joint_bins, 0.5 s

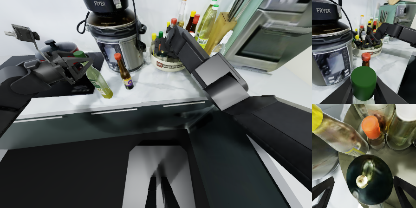R joints -58 3 40 -60 -52 -28 64, 769 -13 105, 50 38 -78, 15 -92 -35, 99. L joints 1 -61 1 114 69 -21 -20, 516 273 232, 73 -68 -10, -68 -73 0, 28. Torso joints 63. Base. Camera 220 27 424, 50 0 -87, 0 -100 0

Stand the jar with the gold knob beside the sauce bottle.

126 123 128 150 126 140 116 247 128 128 128 128 128 128 128 0 128 128 128 128
